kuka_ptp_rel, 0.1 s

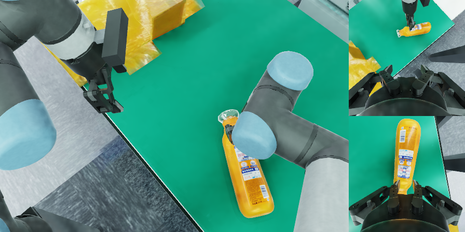R joints -166 -59 89 -114 -87 130, 572 47 101, -12 3 -99, -89 44 12, 38. L joints -191 -113 121 -112 -101 33, 387 267 308, 20 -22 -95, -71 -71 2, 85. Camera 249 -26 841, 30 30 -91, 71 -71 0

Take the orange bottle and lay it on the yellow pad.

R: PTP_REL {A1 0.52, A2 0.64, A3 -0.78, A4 0.91, A5 -1.61, A6 1.96}
R: GRIP(78.5)
